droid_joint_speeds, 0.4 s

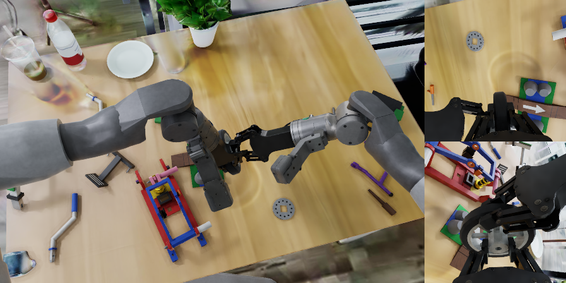R joints 63 36 -83 -70 2 -46 36, 442 -1 171, -8 86 -51, 45 48 75, 28. L joints -81 37 91 -100 3 -9 -64, 395 10 179, 2 -38 -92, -30 88 -37, 20. Camera 123 25 878, 43 4 -90, 10 -100 0

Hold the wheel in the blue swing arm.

[0.00, 0.00, 0.00, 0.00, 0.01, 0.00, 0.00, 0.37, 0.00, 0.00, 0.00, 0.00, 0.00, 0.00, 0.00, 1.00]
